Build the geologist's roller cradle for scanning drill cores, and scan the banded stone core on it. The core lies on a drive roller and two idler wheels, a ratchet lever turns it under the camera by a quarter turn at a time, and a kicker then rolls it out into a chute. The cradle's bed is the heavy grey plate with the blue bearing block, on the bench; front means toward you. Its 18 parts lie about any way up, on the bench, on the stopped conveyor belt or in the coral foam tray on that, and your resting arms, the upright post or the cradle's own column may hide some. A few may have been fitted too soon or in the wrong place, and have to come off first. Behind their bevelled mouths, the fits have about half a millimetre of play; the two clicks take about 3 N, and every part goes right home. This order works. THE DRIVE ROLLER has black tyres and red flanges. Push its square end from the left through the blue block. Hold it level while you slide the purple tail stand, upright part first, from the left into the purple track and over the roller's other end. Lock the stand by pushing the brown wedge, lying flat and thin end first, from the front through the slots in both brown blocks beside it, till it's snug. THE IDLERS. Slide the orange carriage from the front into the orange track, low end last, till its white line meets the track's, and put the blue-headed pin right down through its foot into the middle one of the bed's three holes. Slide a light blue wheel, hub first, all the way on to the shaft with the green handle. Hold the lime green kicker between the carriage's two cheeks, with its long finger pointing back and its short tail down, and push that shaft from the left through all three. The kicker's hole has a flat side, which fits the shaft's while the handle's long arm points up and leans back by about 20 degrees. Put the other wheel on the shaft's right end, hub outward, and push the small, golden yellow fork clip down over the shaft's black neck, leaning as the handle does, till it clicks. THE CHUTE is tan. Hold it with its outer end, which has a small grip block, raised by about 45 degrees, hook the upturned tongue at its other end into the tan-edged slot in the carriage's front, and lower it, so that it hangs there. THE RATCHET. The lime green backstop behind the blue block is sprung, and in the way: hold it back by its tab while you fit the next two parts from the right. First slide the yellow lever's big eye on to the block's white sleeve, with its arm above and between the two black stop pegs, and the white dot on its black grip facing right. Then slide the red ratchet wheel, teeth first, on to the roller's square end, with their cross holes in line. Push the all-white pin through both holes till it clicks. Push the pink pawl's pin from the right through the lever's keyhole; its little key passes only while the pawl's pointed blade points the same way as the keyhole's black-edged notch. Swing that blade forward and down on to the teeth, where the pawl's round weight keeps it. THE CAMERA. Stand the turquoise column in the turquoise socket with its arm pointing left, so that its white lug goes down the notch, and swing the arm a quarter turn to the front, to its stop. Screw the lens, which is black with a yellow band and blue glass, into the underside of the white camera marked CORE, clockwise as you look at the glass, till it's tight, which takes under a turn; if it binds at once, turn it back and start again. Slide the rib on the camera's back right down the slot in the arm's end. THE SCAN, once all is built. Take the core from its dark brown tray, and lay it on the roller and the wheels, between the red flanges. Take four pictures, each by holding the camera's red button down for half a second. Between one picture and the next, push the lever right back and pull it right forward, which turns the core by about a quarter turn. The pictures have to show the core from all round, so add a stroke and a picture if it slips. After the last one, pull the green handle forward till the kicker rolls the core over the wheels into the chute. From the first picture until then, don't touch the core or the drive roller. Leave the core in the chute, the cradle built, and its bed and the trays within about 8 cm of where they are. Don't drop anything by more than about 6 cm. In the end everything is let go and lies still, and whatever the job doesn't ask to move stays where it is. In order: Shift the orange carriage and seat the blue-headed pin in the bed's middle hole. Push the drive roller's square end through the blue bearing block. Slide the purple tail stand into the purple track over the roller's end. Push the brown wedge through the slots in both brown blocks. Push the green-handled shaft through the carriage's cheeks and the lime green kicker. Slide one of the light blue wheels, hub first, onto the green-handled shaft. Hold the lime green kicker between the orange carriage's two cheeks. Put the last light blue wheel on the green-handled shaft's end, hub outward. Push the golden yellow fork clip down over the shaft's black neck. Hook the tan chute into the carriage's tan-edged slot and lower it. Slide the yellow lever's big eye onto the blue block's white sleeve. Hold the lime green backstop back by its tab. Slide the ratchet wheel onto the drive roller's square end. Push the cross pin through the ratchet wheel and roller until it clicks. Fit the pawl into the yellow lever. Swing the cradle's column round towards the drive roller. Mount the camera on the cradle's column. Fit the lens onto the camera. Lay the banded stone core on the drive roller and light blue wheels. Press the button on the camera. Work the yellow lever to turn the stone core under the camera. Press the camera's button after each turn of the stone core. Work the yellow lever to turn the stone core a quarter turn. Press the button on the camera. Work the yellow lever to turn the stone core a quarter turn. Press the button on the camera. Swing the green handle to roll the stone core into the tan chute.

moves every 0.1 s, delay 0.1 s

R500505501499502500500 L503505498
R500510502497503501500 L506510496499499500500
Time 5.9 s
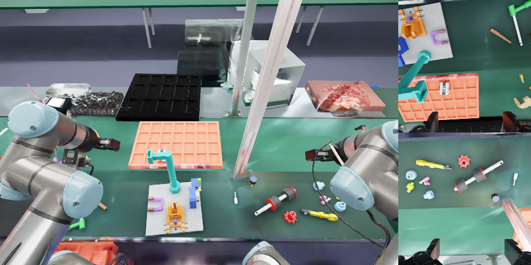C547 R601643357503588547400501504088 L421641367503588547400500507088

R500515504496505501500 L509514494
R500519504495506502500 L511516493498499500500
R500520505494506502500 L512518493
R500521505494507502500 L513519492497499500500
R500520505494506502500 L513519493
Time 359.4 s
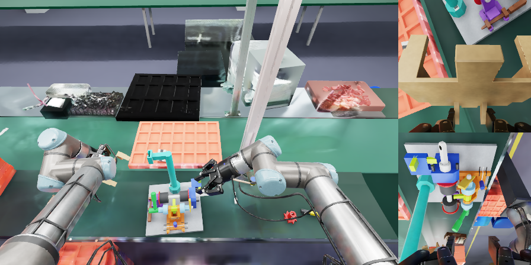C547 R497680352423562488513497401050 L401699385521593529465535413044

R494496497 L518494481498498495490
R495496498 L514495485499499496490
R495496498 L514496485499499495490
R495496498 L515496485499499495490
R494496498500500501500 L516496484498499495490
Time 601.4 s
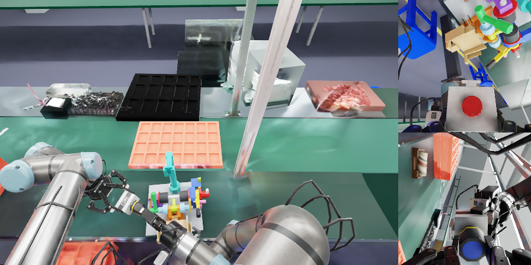C547 R450669326418499557495401491037 L444667329583549473540482590061

R501499500477500512490
R501499500477500512490
R501499500477500512490
R501499500477500512490
R501499500477500512490
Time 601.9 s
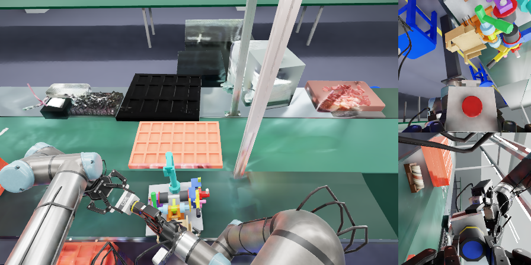C547 R450669326418503557505401513037 L444667329583549473540482590061

R501499500477500512490 L501499500
R501499500477500512490 L501499500
R501499500477500512490
R500499500477500512490
R500499500477500512490
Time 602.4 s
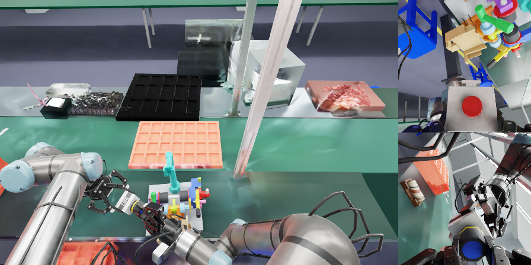C547 R450669326417508555517409539037 L444667329583549473540482590061

R500499500477500512490
R501499500477500512490
R501499500477500512490
R501499500477500511490
R501499500476500511490
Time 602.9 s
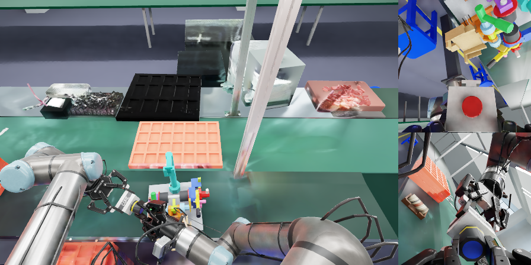C547 R450669326416512553526422558037 L444667329583549473540482590061

R501499500476500511490
R501499500476500512490 L500500499
R501500500477500512490
R501500500477500512490
R501500500477500512490
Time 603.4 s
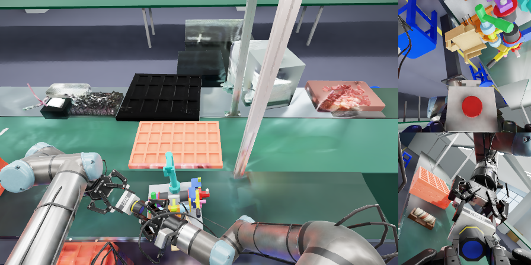C547 R450669326414515549534445576037 L444667329583549473540482590061

R501500500477500512490
R501500500477500512490
R501500501477500512490
R501500501476500511490
R501500501476500511490 L500500500
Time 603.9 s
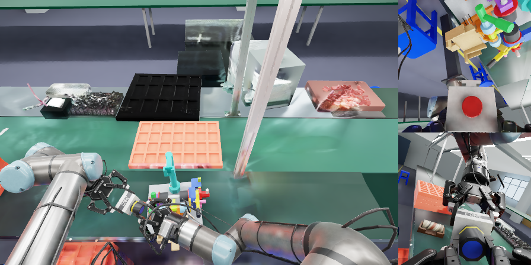C547 R450669326412517545538469587037 L444667328583549473540482590061

R501500501476500511490
R501500501476500511490
R501500500477500512490 L501500500
R501500501477500512490
R502500500477501512490
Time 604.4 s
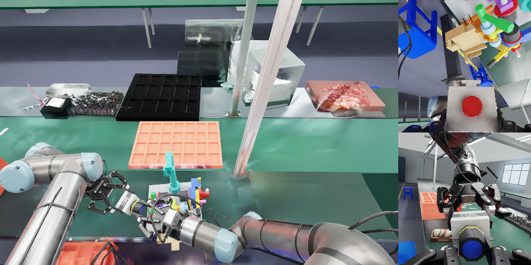C547 R450669326410518540540496592037 L444667328583549473540482590061

R502500501477501511490
R501500501477500511490
R501500501476500511490
R501500501476500511490
R501500501476500512490
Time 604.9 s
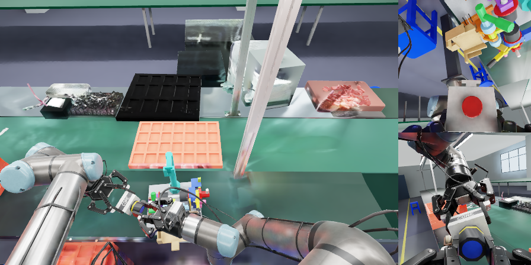C547 R450669326408518535539523589037 L444667328583549472540482590061

R501500501476500512490
R501500501477500512490
R501500501477500512490
R501500501477501511490 L500499500
R501500501477501511490
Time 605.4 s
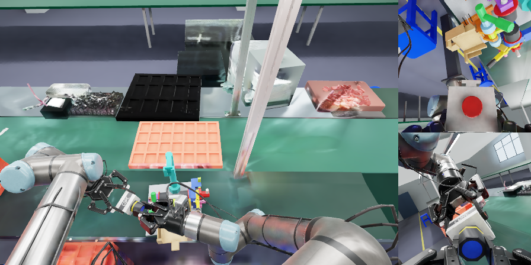C547 R450669325406515531535548580037 L444667328583549472540482590061

R501500500477501511490
R501500501482500509490
R501500501487500506490
R501500501493500503490
R501500501496500502490
